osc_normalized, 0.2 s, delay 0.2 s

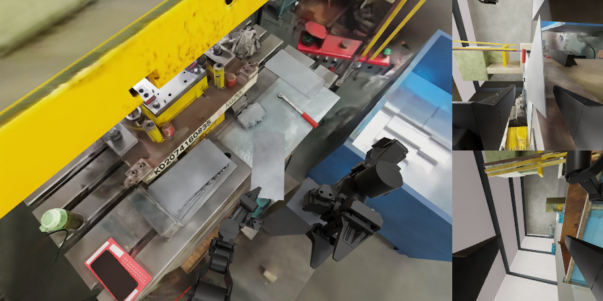R -9 -113 353, -9 96 25, -7 24 -97, 86. L 177 -204 11, 9 -99 -8, -2 8 -100, 51. Camera 150 -13 821, 25 -27 -93, -74 -67 0

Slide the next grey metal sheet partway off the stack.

[0.000, 0.000, 0.000, 0.000, 0.000, 0.000, -1.00, -0.121, 0.212, 0.029, 0.094, 0.030, 0.115, -0.22]
